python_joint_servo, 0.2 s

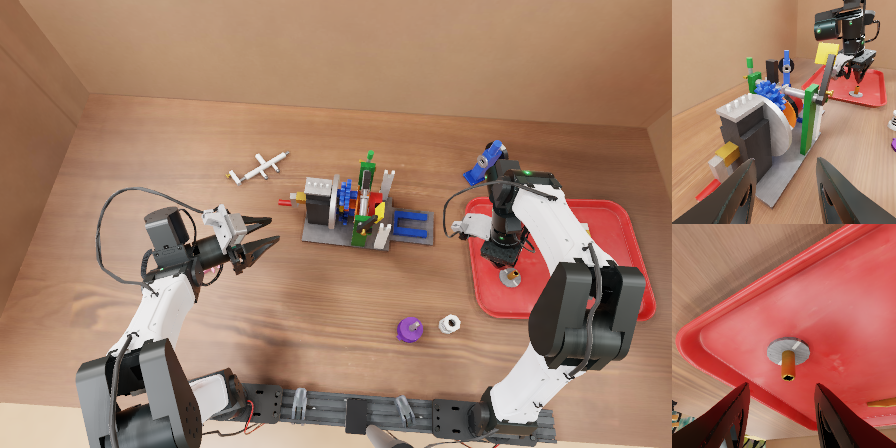R joints 1 114 85 -72 18 -60, 327 -300 81, -17 -31 -93, 88 -47 -1, 43. L joints 20 81 34 3 78 43, 310 195 182, 50 -86 -13, -86 -50 2, 40. Camera 36 57 868, 40 1 -92, 7 -100 2
right.servo_j([0.012, 1.984, 1.488, -1.262, 0.318, -1.051])
right.gripper.move(0.043)
left.servo_j([0.356, 1.411, 0.596, 0.049, 1.357, 0.743])
left.gripper.move(0.040)

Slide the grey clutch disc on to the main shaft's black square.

right.servo_j([0.020, 2.006, 1.500, -1.284, 0.404, -1.041])
right.gripper.move(0.044)
left.gripper.move(0.041)
